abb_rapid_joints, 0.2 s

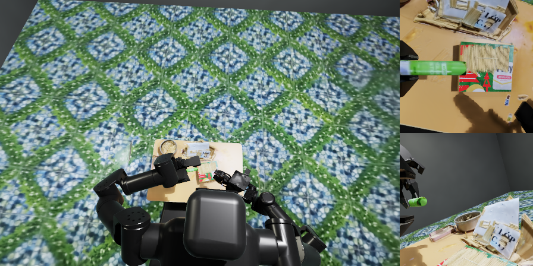R joints 16 -42 32 -100 -124 29 10, 304 -57 195, 47 87 -17, -34 0 -94, 42. L joints -29 45 -62 -132 9 86 -39, 315 124 185, 8 -24 -97, -97 -25 -1, 18. Camera 75 46 1335, 39 0 -92, 5 -100 2
T_ROB_R: MoveAbsJ [15.5,-41.5,32.1,-99.9,-124.0,28.8,9.8], vmax, fine, tool0;
T_ROB_R: g_MoveTo 42.3;
T_ROB_L: MoveAbsJ [-29.2,45.0,-62.3,-132.3,9.0,85.6,-39.1], vmax, fine, tool0;
T_ROB_L: g_MoveTo 17.8;

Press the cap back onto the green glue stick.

T_ROB_R: MoveAbsJ [15.8,-43.0,31.4,-99.2,-124.7,30.0,10.9], vmax, fine, tool0;
T_ROB_R: g_MoveTo 43.9;
T_ROB_L: MoveAbsJ [-15.9,43.5,-45.7,-130.1,16.0,89.4,-27.8], vmax, fine, tool0;
T_ROB_L: g_MoveTo 0.0;
